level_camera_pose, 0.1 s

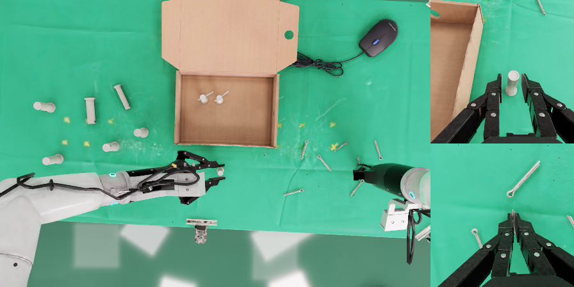R 348 859 -95, 0 100 1, -100 0 -10, 2. L -1 826 -100, 74 67 4, 5 0 -100, 26. Camera 871, -1 100 -4, 100 1 0
R587715226500600501400500490002 L500706225574567504505500400026

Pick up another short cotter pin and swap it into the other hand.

R587713226500600501400500491000 L499706225575566504505500400027
